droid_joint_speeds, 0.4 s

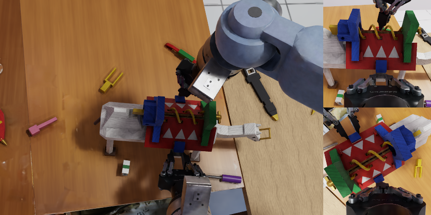R joints 27 81 -73 59 3 4 -66, 592 46 138, 9 14 -99, 57 81 16, 0. L joints 32 -55 36 -116 -81 21 -72, 469 58 100, 70 -7 -71, -9 -100 1, 22. Camera 294 213 872, 34 -16 -93, -6 -99 14

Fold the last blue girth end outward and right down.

[-0.01, 0.00, -0.01, 0.02, -0.01, -0.02, 0.01, 1.00, 0.00, 0.00, 0.00, 0.00, 0.00, 0.00, 0.00, 1.00]
